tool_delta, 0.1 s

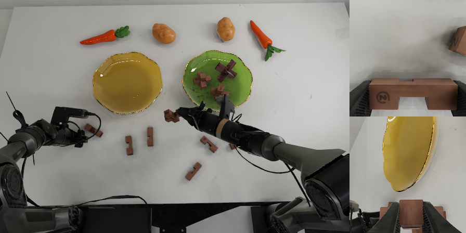R 27 722 296, -75 43 51, 49 87 -1, 18. L -341 837 255, 2 97 26, 99 1 -13, 61. Camera 850, 0 93 37, 100 0 0

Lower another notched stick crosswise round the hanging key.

R500500500500500500485 L505502488500500501490
